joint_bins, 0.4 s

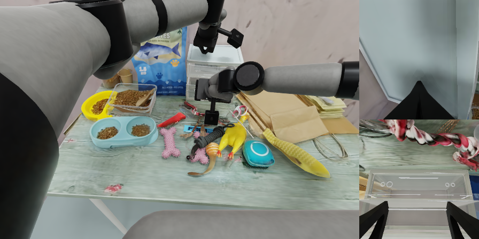R joints -67 37 -77 -105 -68 -4 -63, 573 -51 82, 67 -9 -74, 13 99 0, 70. L joints -80 5 -64 -59 -15 28 -64, 682 -25 193, 45 -2 -89, -85 30 -43, 0. Torso joints 480. Base. Camera 65 61 478, 70 0 -72, 0 -100 0

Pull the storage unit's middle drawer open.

124 145 109 87 125 152 111 184 128 128 128 128 128 128 128 0 128 128 128 128
